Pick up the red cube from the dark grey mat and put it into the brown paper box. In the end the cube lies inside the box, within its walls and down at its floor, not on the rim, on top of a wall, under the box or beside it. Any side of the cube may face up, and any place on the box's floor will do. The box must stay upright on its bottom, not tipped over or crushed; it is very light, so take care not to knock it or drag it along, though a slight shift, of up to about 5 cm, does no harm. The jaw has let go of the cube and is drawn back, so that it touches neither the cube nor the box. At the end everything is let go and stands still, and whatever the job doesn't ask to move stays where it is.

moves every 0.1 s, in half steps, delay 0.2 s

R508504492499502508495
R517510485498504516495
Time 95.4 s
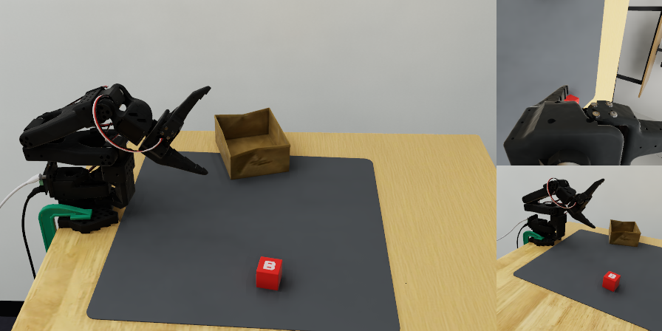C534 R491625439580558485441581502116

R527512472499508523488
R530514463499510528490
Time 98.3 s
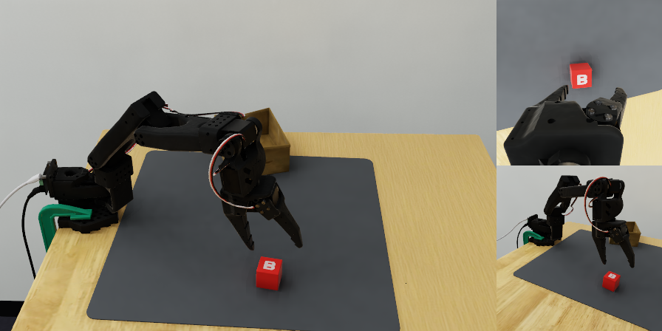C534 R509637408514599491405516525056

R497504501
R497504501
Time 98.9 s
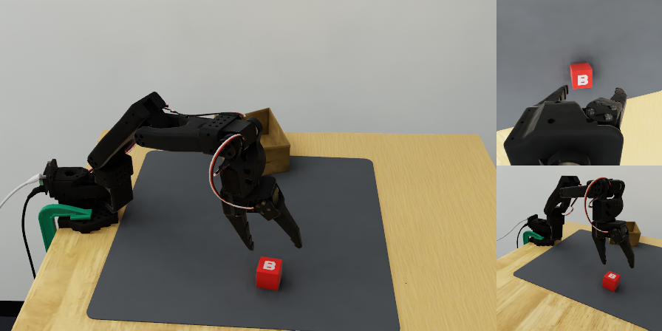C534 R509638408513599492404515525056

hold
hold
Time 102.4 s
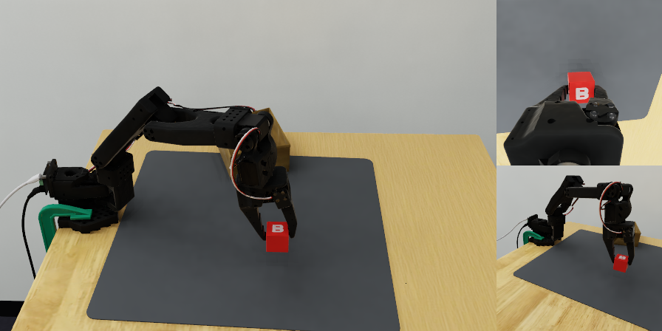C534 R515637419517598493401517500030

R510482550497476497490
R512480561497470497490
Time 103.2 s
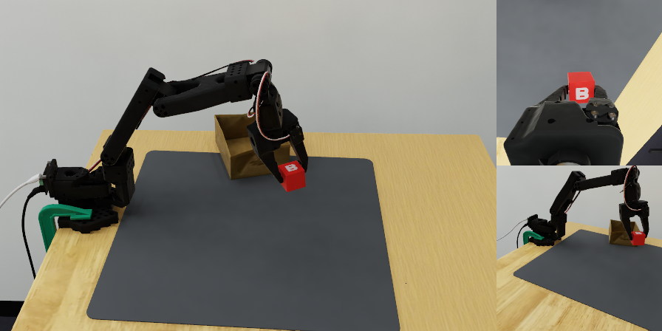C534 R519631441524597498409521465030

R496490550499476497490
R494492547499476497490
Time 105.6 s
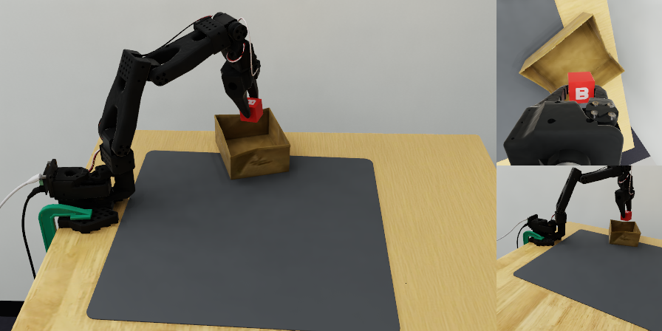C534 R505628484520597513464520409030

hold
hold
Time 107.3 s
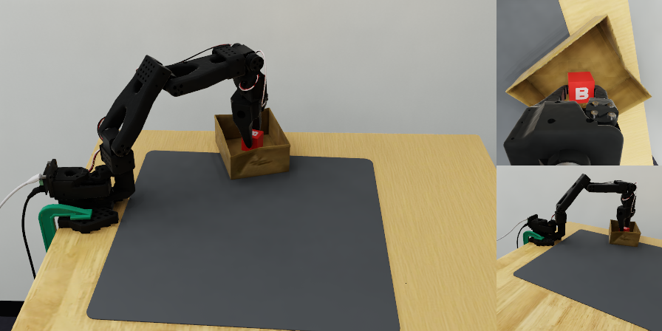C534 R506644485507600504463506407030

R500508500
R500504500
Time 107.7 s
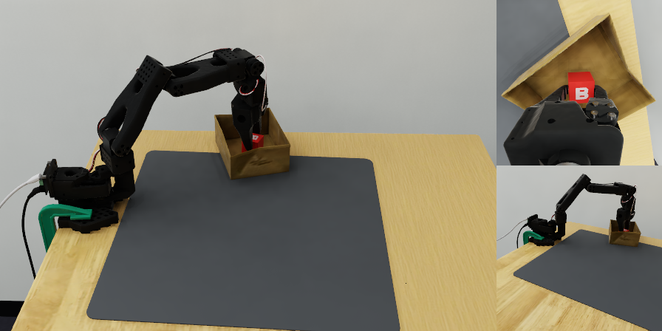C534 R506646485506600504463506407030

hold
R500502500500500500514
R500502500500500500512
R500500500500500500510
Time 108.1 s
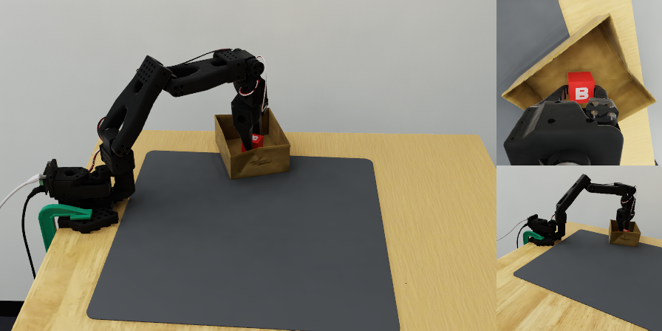C534 R506646485506600504463506407030

hold
hold
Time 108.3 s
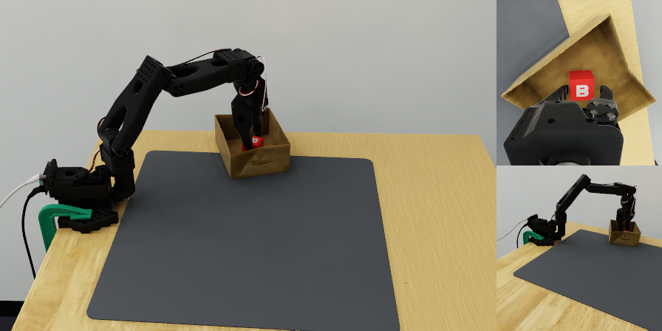C534 R506646485506600504463506407039

hold
hold
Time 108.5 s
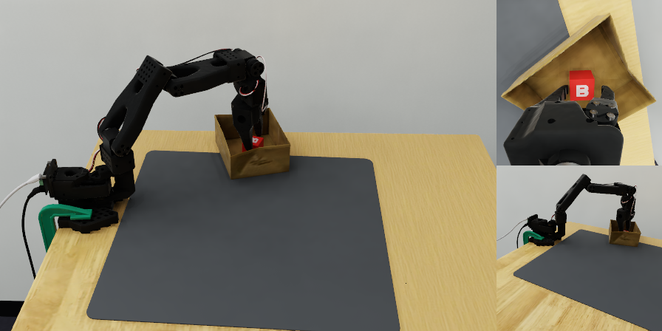C534 R506646485506600504463506407040

R500478496502502496500
R499452493504502495500
R501426477507508488500
R505412461509516482500
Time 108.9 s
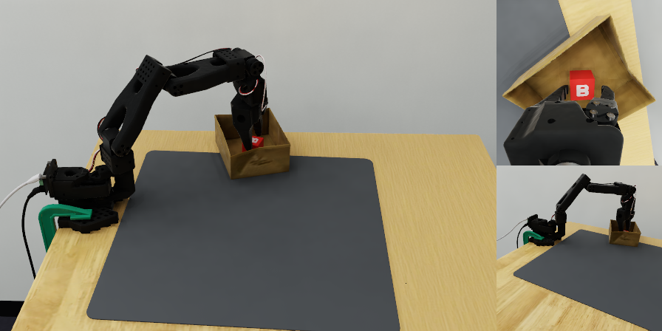C534 R506644484507600504463507407040

R504434450509520484500
R499466450505520489500
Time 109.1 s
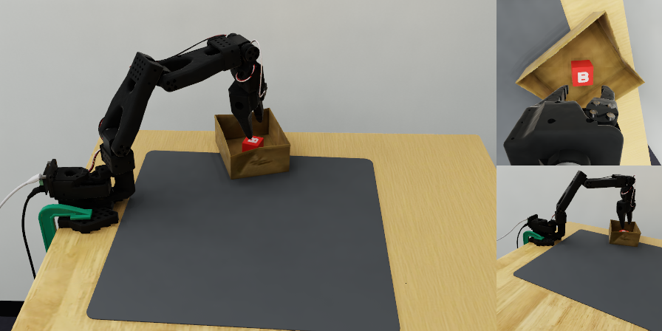C534 R507635482513599508460513409040

R498480454502518494500
R501484472502512494500
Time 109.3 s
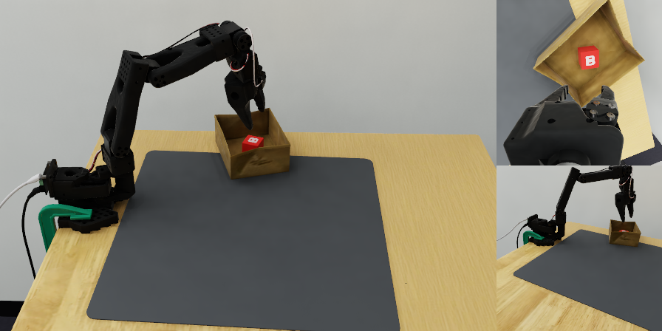C534 R506630476518598509454516413040

R499474467504514491500
R498460454506520485500
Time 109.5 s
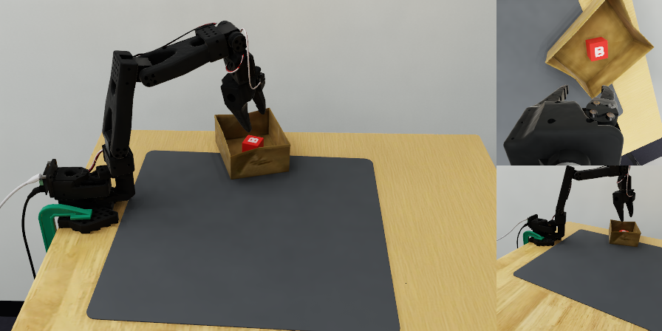C534 R506628472519598508450517415040

R499476471504512491500
R498498495
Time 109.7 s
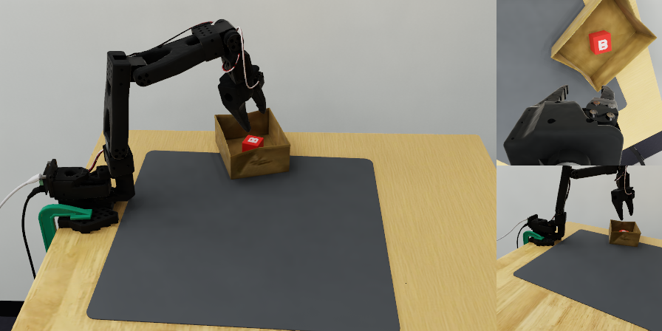C534 R506625468524597508446520419040

R497504501
hold
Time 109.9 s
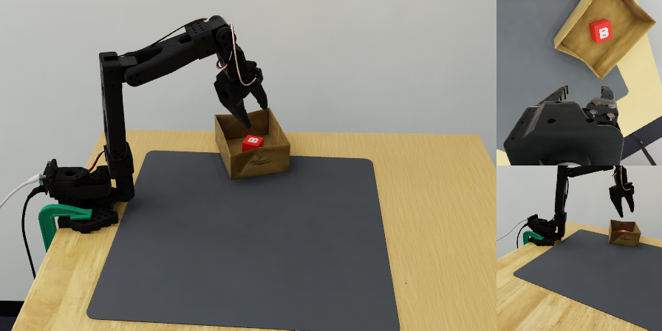C534 R506623466527596508443523421040

hold
hold
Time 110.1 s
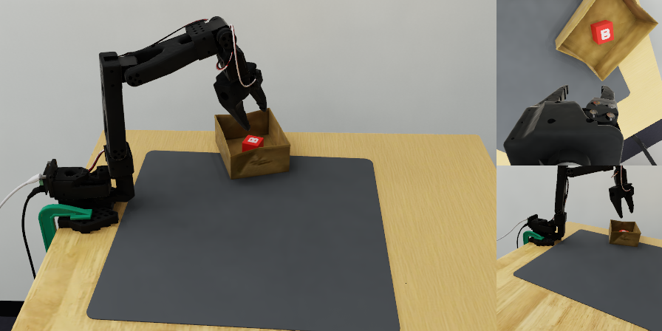C534 R506624466526596508443522421040

hold
hold
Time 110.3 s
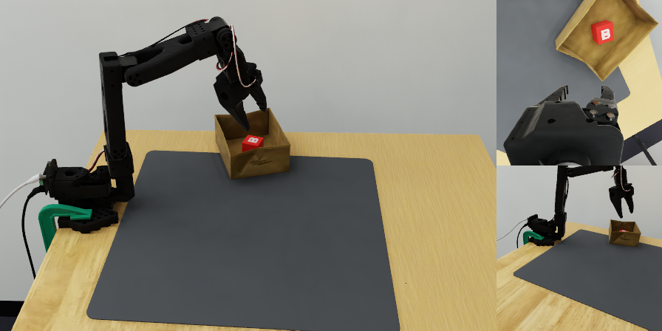C534 R506624466526596508443522421040

hold
hold
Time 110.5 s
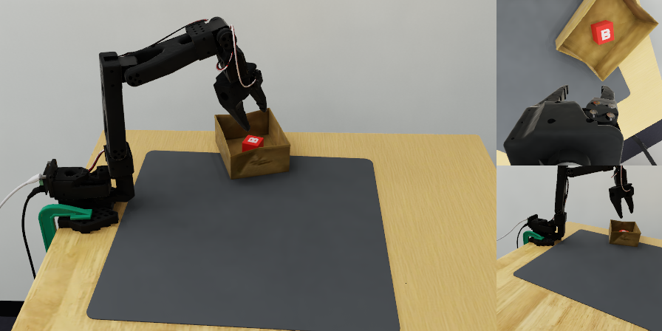C534 R506624466526596508443522421040

hold
hold
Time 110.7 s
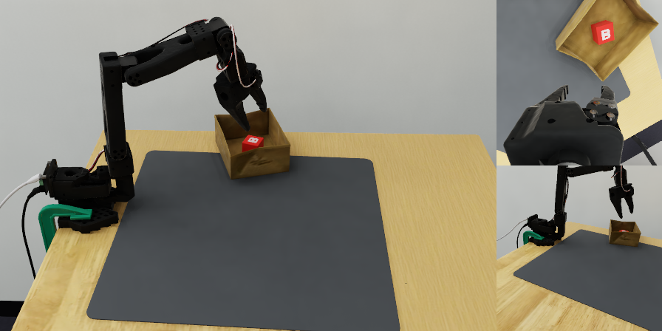C534 R506624466526596508443522421040

hold
hold
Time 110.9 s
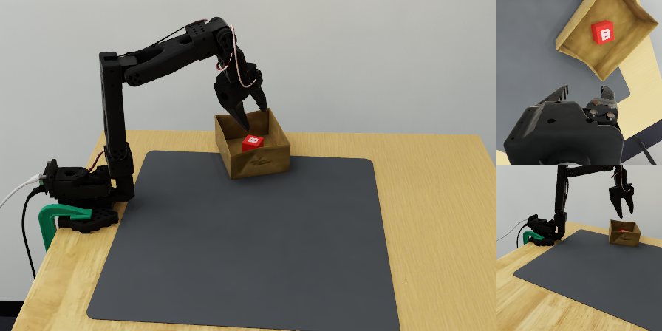C534 R506624466526596508443522421040

hold
hold
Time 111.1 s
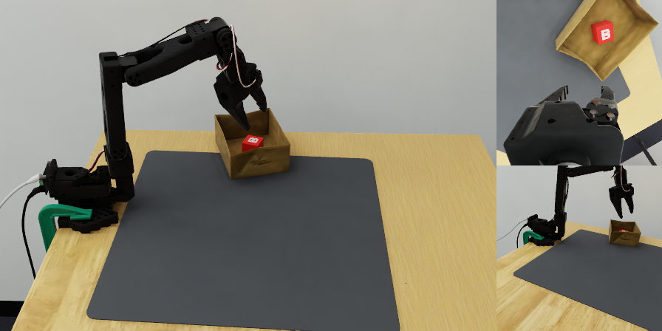C534 R506624466526596508443522421040

hold
hold
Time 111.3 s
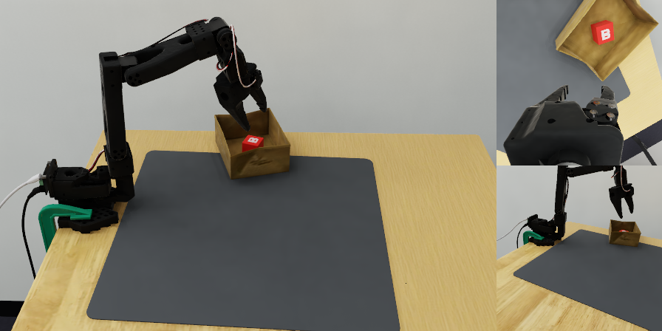C534 R506624466526596508443522421040

done
